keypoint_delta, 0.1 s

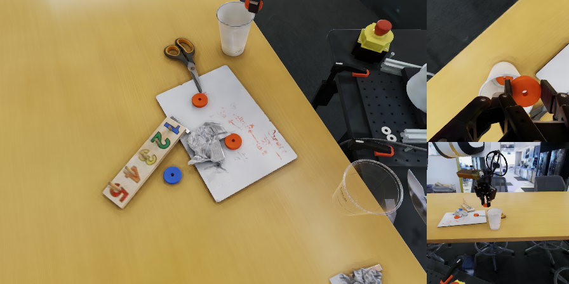R 88 381 529, -3 100 1, -32 0 -95, 37. Camera 544, -1 89 45, 100 1 0

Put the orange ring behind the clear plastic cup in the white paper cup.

R451522536497500461521500531
